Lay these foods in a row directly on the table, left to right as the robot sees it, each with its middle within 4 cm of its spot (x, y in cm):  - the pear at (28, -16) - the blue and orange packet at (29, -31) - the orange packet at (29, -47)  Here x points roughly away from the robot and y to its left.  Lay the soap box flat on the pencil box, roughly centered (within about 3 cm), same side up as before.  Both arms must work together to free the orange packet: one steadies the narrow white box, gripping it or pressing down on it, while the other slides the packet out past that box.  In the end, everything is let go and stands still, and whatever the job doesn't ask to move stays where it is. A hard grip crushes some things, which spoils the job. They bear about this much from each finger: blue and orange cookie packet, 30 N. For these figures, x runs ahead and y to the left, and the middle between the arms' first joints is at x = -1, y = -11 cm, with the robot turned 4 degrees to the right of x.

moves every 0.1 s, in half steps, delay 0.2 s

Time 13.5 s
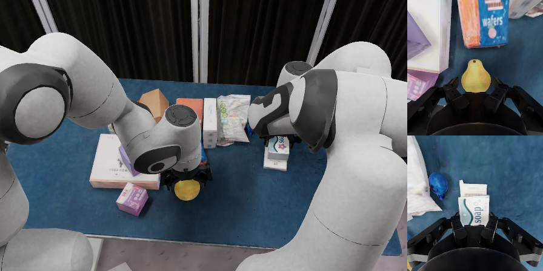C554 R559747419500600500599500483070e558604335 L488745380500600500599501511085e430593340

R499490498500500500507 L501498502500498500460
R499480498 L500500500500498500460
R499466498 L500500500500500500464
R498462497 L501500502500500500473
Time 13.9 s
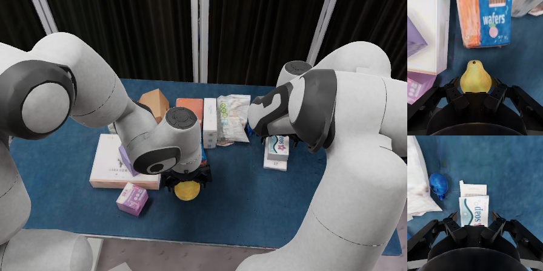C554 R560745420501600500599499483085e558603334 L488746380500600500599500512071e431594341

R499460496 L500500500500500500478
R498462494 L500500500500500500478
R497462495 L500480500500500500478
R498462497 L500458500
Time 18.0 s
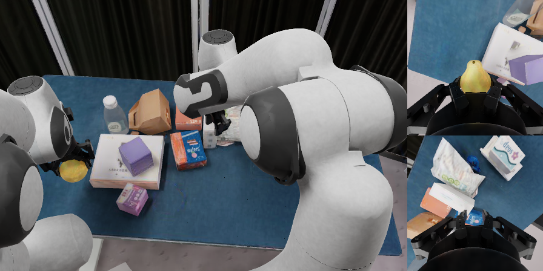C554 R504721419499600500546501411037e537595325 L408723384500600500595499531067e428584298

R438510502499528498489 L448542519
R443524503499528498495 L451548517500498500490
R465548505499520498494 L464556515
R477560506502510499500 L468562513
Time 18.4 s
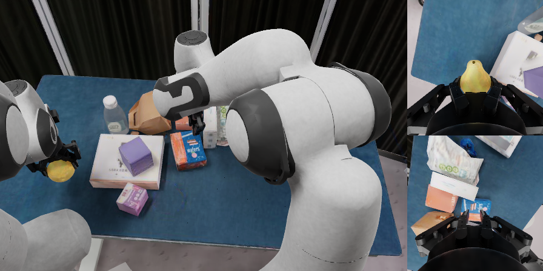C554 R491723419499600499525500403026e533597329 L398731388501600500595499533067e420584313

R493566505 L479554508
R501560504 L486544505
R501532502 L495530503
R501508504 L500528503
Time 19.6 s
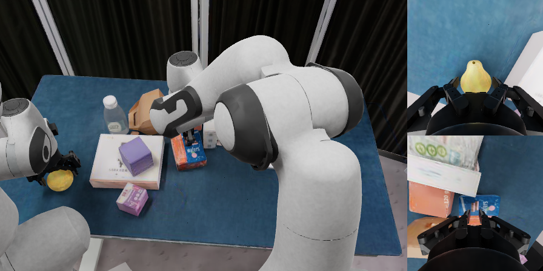C554 R487737419499600500521500402024e530603336 L393745390500600500594500533085e408588329

L500446497
L500442497
L500448497
L502456499
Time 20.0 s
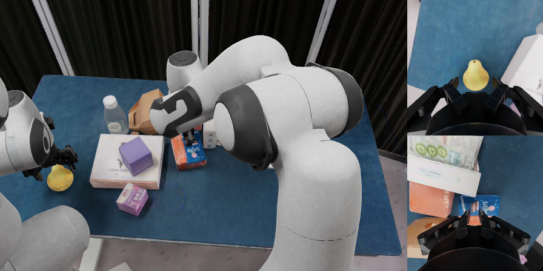C554 R488737419499600500521500402024e530603336 L393736390500600500594500534085e413585321

L503466498
L502482499
L500486497
L502486499
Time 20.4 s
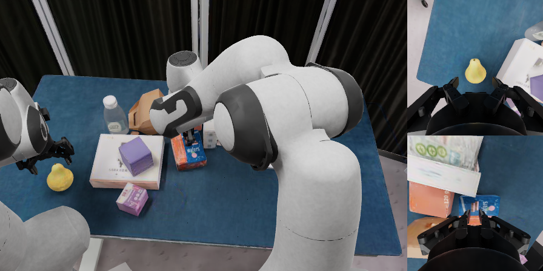C554 R488737419499600500521500402024e530603336 L393728390500600500594500534085e420584313

L502480499
L500482500
L500486500
L500486500
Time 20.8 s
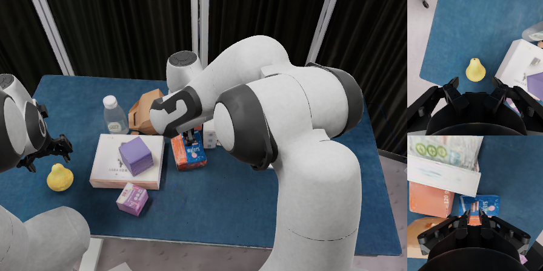C554 R488737419499600500521500402024e530603336 L393725389500600500594500534085e422583310

L503484500
L502490499
hold
hold
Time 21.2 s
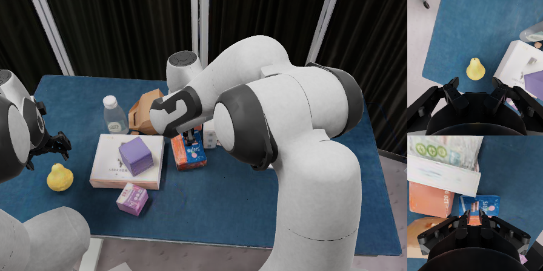C554 R488737419499600500521500402024e530604336 L393722390500600500594500534085e423583307

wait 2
R496508501
R488516501
R490520502499502498506
R495518503500502500506
R502514503500500500511
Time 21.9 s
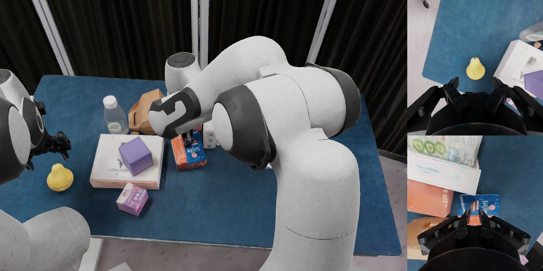C554 R486740419500600500521500402026e529604337 L393722389500600500594500534085e424583307

R501518502500498500507
R501522502500498500512
R501524502501500502508
R500524500501500502513
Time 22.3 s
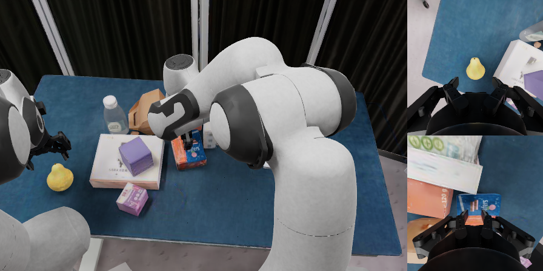C554 R486741420501600500521500402040e529606338 L393722389500600500594500534085e424583307

R502524499500500500508
R500528497498500501513
R502528496498500501508
R500524497498500501511
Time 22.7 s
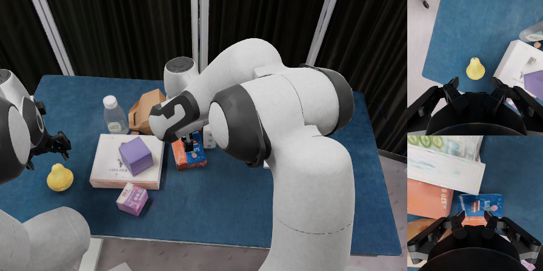C554 R486743420500600500521500402056e529607340 L393722389500600500594500534085e424583307

R500516497500500500506
R500506483500506500500
R502504464500512500500
R502504440500514500500
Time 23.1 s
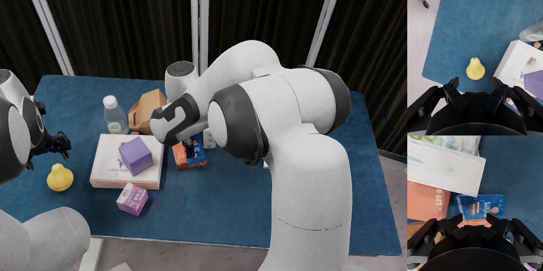C554 R486746419500600500519500402067e528607340 L393722389500600500594500534085e424583307

R501504428498518501500
R499506425498520501500
R498506428500520500500
R495506430501520502500
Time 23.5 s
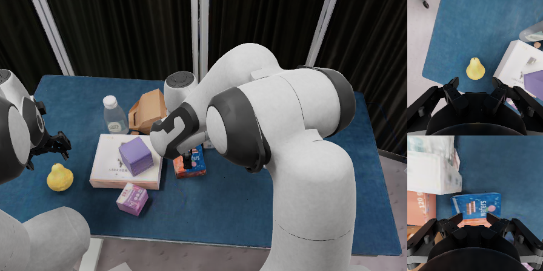C554 R487746407500600500506500400067e527603334 L393722389500600500594500534085e424583307

R494504429500520500500
R494504429498520501500
R492504430498520501500
R490504429501518502500
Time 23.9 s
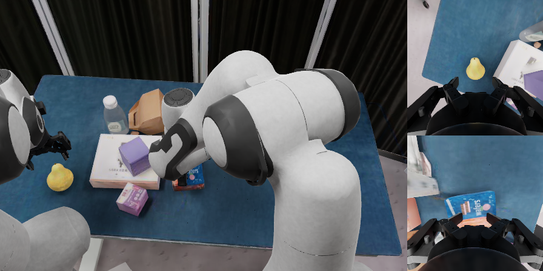C554 R485746393501600500491500400067e526598328 L393722389500600500594500534085e424583307

R490504429500518500500
R487504429500518500500
R485504433498516501500
R482504432500514500500
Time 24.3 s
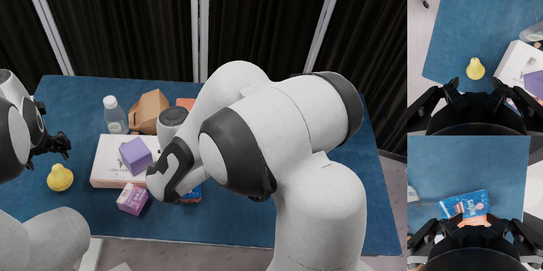C554 R483746379500600500477500403067e524594321 L393722389500600500594500534085e424583307

R479504432500514500500
R477504433500510500500 L514486510500494500500
R479504434498508501500 L528472519500488500500
R481504445498506501500 L544460528498484501500
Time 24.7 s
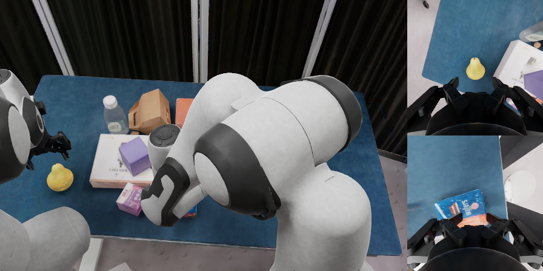C554 R478746366500600500468500405067e522592316 L393722390501600500594499535085e424583306

R480502453 L548458527498482501500
R488502476 L549466529498482501500
R497502492 L549470532500482500500
R502482499 L551478535500482500500
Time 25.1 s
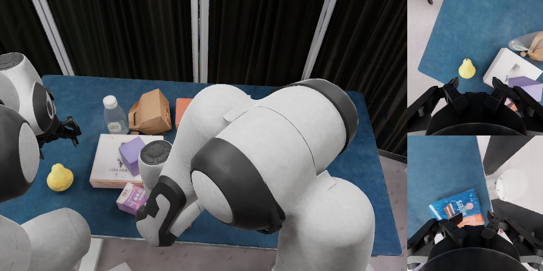C554 R475746357500600500465500406067e521591312 L403714397500600500588500547085e427584304

R502460499 L552482537498482501500
R504442512 L554492538497482500500
R505440521 L551494542498482501500
R509454540 L549500542498484501494
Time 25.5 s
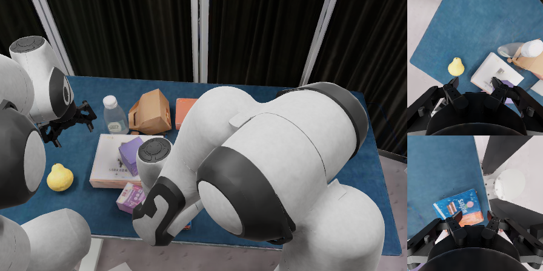C554 R475739358500600500465500406067e524589307 L415710405501600500581499558085e428584306

R510462549500500503500 L550502541498486501494
R519472555500498507495 L550502541498484501494
R524476552500494510495 L547500540500484503500
R529478553499492513489 L550500541500484503500
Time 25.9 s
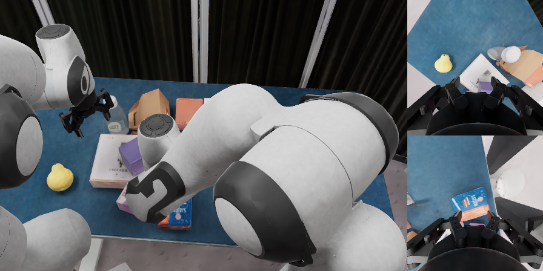C554 R477730368498600501465500406067e528586302 L426711414501600500573499568078e425584314

R529480553499492516494 L550502541498484501500
R532484553500492517489 L549502542498484501500
R534486552501492516494 L550500543498484501500
R529486553501490516489 L551500542498486501495
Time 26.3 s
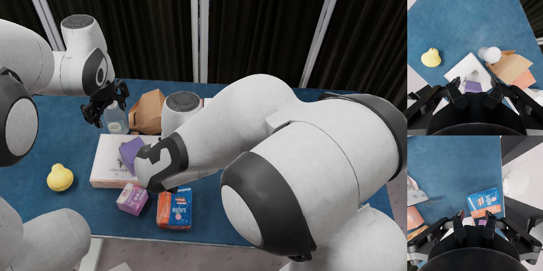C554 R484726379488599500471497404054e530586303 L437711422501600500565499576077e422586323

R529488553500490517494 L550502541500486503495
R531488554500492517490 L550502541500484503495
R533486555503492518494 L550500541500484503500
R531486554503492518487 L550498543498484501500
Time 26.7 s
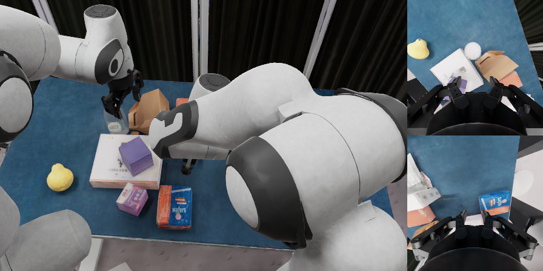C554 R491722391476597500477495403043e533587306 L448712431501600500556499583072e418589333

R531486554503492518493 L548500544498484501500
R532488556503490515488 L550502543500486503500
R531486554504492517494 L551500542500486503500
R531486554503492518490 L550498543501484502494
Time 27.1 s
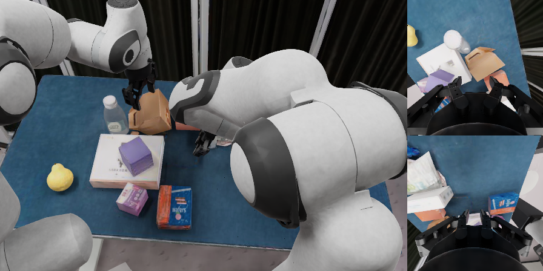C554 R498719402465594501484495401028e535588311 L460712440501600499546500589071e417594344

R532486556503492518494 L548498544501484502494
R533488558504492517490 L547500543500484503494
R531488554504492517494 L551500542500484503500
R529490555504492517490 L548508544500486503500
